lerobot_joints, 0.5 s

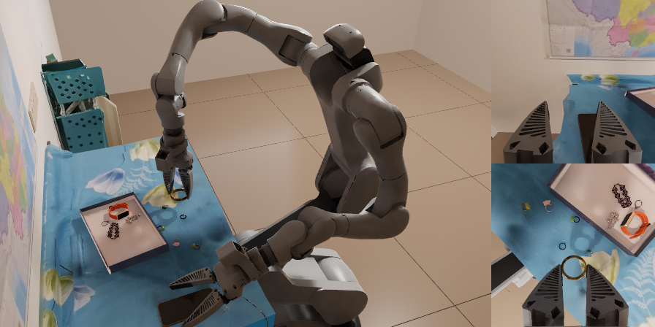R joints 48 -30 -134 -98 119 -60 -5, 316 -158 61, 0 -1 -100, 76 -65 0, 61. L joints 91 5 -17 -136 -7 48 -12, 423 336 95, 93 0 -38, 0 -100 0, 119. Base. Camera 525 1131 1060, -27 -78 -56, -95 33 0
{"right_j1.pos": 47.9, "right_j2.pos": -29.6, "right_j3.pos": -134.2, "right_j4.pos": -97.9, "right_j5.pos": 118.5, "right_j6.pos": -60.0, "right_j7.pos": -4.9, "right_grip.pos": 51, "left_j1.pos": 91.2, "left_j2.pos": 5.2, "left_j3.pos": -17.2, "left_j4.pos": -135.6, "left_j5.pos": -7.0, "left_j6.pos": 47.8, "left_j7.pos": -11.8, "left_grip.pos": 99, "forward.pos": 0.0, "left.pos": 0.0, "turn_left.pos": 0.0}

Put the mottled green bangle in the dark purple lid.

{"right_j1.pos": 48.1, "right_j2.pos": -29.2, "right_j3.pos": -133.9, "right_j4.pos": -97.0, "right_j5.pos": 118.6, "right_j6.pos": -60.4, "right_j7.pos": -4.1, "right_grip.pos": 46, "left_j1.pos": 91.2, "left_j2.pos": 5.2, "left_j3.pos": -17.2, "left_j4.pos": -135.6, "left_j5.pos": -7.0, "left_j6.pos": 47.8, "left_j7.pos": -11.8, "left_grip.pos": 99, "forward.pos": -0.2, "left.pos": 0.0, "turn_left.pos": 0.0}
